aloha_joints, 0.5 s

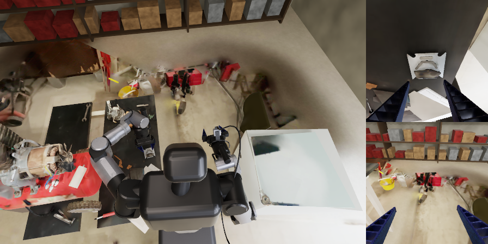R joints 10 -20 5 -134 -10 39 -82, 445 -223 132, 96 15 -25, 16 -99 3, 103. L joints -76 58 -71 -81 99 88 37, 356 208 52, -24 -5 -97, 20 -98 0, 60. Camera -160 -15 1272, 50 -2 -86, -6 -100 -2
[-1.335, 1.011, -1.237, -1.421, 1.729, 1.539, 0.650, 0.58, 0.167, -0.351, 0.082, -2.346, -0.174, 0.679, -1.430, 1.00]

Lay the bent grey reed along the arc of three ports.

[-1.367, 1.035, -1.221, -1.448, 1.756, 1.577, 0.630, 0.68, 0.167, -0.351, 0.082, -2.346, -0.174, 0.679, -1.430, 1.00]
